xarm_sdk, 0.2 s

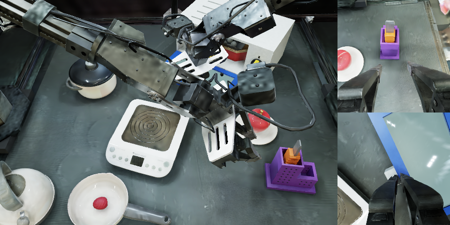R 83 -33 46, 29 19 -94, 53 -85 -1, 3. L -151 -139 123, -7 -74 -67, -100 5 4, 37. Camera -425 2 559, 63 2 -77, 1 -100 -2
right.set_servo_cartesian([83.2, -33.0, 46.4, -179.4, -20.6, 31.6])
right.set_gripper_position(37)
left.set_servo_cartesian([-150.8, -138.9, 123.1, 176.2, -47.7, -90.3])
left.set_gripper_position(504)

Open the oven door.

right.set_gripper_position(26)
left.set_servo_cartesian([-147.6, -163.5, 139.2, 177.3, -51.7, -92.6])
left.set_gripper_position(511)
